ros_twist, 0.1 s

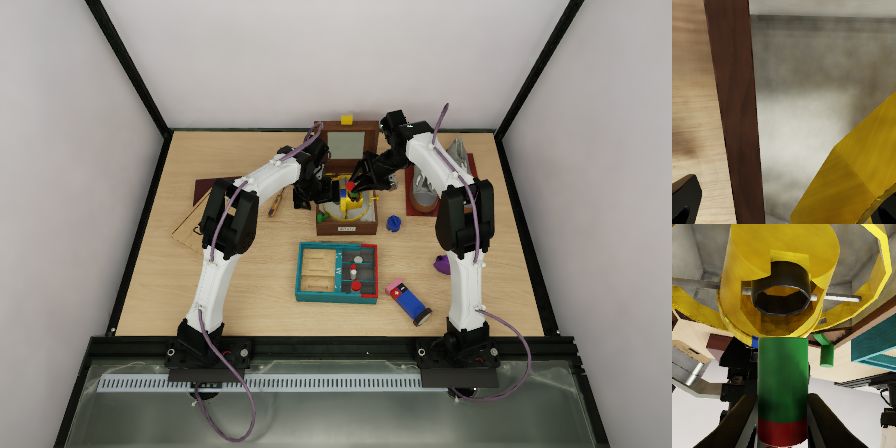R 414 -61 152, -5 68 -73, -96 -23 -15, 25. L 426 29 44, 9 -31 -95, 0 -95 31, 89. Camera -179 -1 961, 50 -1 -86, 0 -100 1

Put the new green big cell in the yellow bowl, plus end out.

right_twist: {linear: {x: 0.000, y: 0.000, z: 0.000}, angular: {x: 0.00, y: 0.00, z: 0.00}}
right_gripper: {position: 0.000}
left_twist: {linear: {x: 0.000, y: 0.000, z: 0.000}, angular: {x: 0.00, y: 0.00, z: 0.00}}
left_gripper: {position: 0.089}
